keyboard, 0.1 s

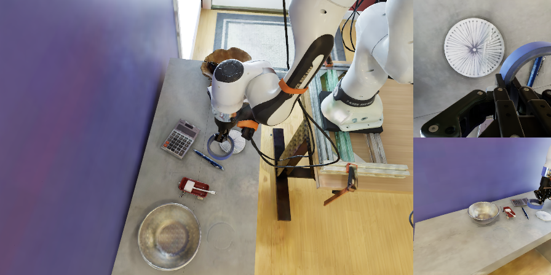R 65 831 435, 4 100 1, -41 2 -91, 11. Camera 937, 0 89 46, 100 0 0

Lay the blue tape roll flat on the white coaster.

> d12 f13 w14 x11
